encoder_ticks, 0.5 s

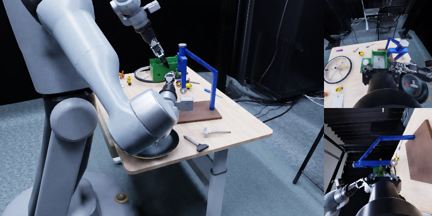R joints -31 40 -48 100 130 -2 -31, 406 52 185, 48 88 4, 1 4 -100, 26. L joints 123 45 -78 -133 -142 0 -56, 407 116 212, 48 -10 -87, -19 -98 1, 76. Camera -24 -905 628, 33 81 -49, 93 -38 -1
1695,2501,1499,3191,3528,2030,1693,26,3446,2559,1162,532,430,2043,1408,76

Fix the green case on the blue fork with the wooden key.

1686,2474,1497,3201,3525,2025,1675,25,3443,2551,1167,535,437,2056,1417,63
